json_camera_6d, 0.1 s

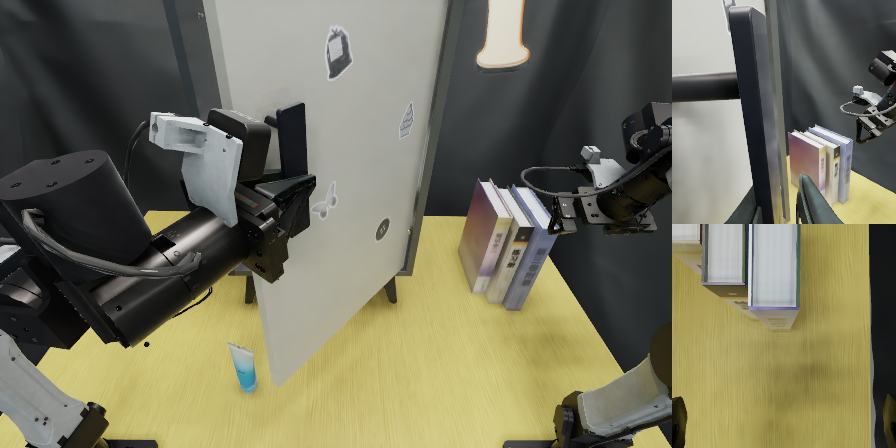R 436 7 667, -2 43 90, 100 1 2, 98. L -38 -40 363, 62 -54 58, 79 42 -46, 16. Camera 713, 1 -79 -62
{"right": {"position": [0.436, 0.007, 0.667], "rotation": [0.002, -0.905, 0.426, 1.000, 0.010, 0.015], "gripper": 0.098}, "left": {"position": [-0.038, -0.040, 0.363], "rotation": [-0.006, -0.734, -0.679, 0.787, 0.416, -0.457], "gripper": 0.016}}

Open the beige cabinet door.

{"right": {"position": [0.436, 0.007, 0.667], "rotation": [0.002, -0.905, 0.426, 1.000, 0.010, 0.015], "gripper": 0.098}, "left": {"position": [-0.043, -0.046, 0.361], "rotation": [-0.027, -0.741, -0.671, 0.795, 0.391, -0.464], "gripper": 0.015}}
